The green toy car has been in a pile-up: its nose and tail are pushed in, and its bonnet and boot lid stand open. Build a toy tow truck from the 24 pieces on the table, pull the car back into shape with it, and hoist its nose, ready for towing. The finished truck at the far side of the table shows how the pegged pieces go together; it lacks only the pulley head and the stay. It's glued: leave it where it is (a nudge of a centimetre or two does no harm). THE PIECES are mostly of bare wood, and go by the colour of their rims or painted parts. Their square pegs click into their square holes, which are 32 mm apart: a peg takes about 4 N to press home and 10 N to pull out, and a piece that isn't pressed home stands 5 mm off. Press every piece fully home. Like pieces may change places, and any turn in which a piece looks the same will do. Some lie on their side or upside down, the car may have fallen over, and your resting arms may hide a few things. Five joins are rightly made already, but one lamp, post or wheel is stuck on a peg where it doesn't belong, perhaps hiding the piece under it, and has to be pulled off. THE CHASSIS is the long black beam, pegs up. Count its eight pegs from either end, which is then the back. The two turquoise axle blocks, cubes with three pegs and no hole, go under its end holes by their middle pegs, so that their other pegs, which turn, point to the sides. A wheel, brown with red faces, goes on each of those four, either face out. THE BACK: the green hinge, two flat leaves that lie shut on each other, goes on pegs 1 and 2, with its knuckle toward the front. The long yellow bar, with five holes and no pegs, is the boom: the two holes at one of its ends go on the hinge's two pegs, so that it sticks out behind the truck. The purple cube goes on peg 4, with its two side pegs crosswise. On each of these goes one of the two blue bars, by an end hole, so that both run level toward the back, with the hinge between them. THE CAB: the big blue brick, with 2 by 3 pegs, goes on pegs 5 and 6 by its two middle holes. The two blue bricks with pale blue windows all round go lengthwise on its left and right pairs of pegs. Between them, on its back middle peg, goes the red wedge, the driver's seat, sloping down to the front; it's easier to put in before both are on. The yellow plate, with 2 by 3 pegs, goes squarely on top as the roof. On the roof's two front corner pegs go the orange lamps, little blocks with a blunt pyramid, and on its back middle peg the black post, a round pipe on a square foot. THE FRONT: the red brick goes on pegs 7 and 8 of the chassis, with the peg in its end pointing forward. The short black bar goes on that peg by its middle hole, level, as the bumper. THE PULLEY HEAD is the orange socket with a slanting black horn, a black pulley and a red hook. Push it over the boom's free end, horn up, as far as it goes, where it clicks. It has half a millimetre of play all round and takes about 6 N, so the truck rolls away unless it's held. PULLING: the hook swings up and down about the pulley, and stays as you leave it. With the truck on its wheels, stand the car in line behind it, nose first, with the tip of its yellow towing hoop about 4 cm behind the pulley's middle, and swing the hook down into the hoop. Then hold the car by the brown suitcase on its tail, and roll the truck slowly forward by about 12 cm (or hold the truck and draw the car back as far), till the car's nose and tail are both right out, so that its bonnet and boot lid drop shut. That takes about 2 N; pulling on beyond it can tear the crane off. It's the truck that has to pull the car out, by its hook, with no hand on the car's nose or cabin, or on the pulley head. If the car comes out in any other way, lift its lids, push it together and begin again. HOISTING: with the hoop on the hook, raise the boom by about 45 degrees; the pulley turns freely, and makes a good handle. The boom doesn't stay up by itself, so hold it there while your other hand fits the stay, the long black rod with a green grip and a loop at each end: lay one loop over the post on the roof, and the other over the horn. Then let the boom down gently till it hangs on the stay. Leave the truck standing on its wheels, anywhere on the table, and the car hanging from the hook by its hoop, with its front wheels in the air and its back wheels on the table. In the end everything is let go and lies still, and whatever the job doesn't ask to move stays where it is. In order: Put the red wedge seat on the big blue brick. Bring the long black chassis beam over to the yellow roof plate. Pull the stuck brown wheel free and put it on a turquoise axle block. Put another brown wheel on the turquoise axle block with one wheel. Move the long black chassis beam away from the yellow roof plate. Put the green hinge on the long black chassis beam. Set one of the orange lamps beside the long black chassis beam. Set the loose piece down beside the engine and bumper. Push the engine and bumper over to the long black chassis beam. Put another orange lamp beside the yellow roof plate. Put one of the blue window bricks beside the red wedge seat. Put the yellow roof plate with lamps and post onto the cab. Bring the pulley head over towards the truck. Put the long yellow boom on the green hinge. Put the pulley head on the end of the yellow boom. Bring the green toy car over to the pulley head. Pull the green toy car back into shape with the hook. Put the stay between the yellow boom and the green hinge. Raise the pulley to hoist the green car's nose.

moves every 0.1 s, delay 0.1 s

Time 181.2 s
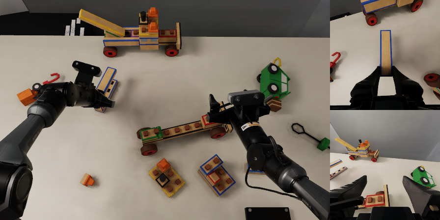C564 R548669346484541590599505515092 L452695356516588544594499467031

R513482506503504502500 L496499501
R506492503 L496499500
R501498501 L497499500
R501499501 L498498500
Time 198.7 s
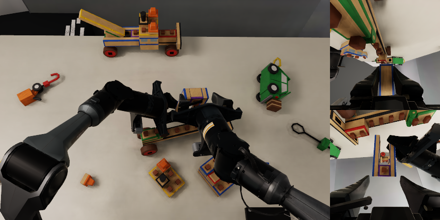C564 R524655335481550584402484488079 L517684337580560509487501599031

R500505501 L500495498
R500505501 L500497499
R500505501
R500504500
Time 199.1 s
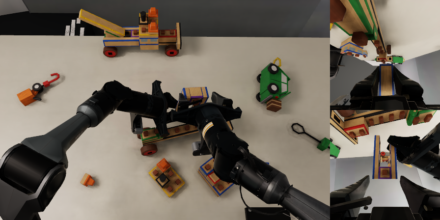C564 R524655335482550585402484488079 L517683337580559510487502599031

R500503500
R501503499
R500502499
hold
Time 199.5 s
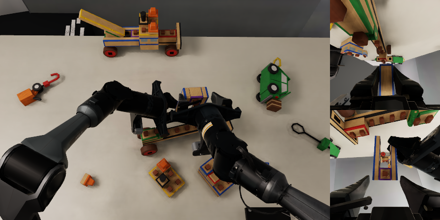C564 R524656335482550585402485488079 L517683337580559510486502599031

hold
hold
R499502499
R499503499
R499504500
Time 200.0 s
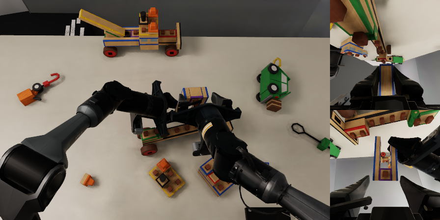C564 R524656335482550585402485488079 L517683337580559510486502599031

R498504501
R497506507
R495508513
R495510517
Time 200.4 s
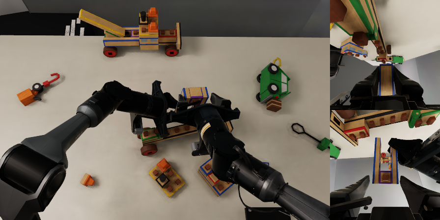C564 R523659336482551584402486488079 L517683337580559510487502599031

R496508519
R496502516
R496498512
R498495508
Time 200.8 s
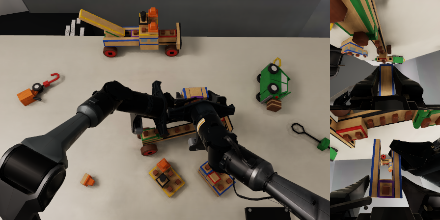C564 R522663341483552584402487488079 L517683337580559510487502599031

R499494505
R499494504502500502472
R499493504502500502472
R500494503501500501485
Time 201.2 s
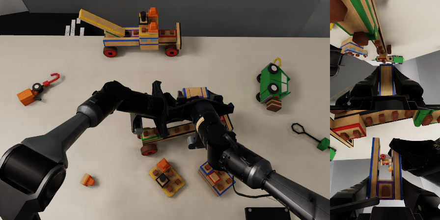C564 R522664342482551584402486487064 L517683337580559510487502599031

R500495503501500501488
R500495503501500501488
R500495502501500501488
R500495502
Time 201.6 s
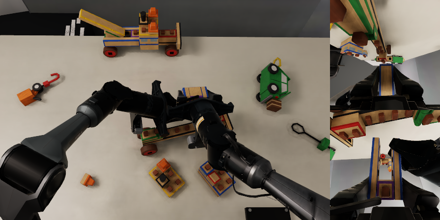C564 R522663342482551584402486487063 L517682337580559510486502599031

R500496501
R500497501
R501497501
R501497501
R501498501
R501498500 L500501498
L501501498
L501501498
L500501498
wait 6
L500500499500501500515
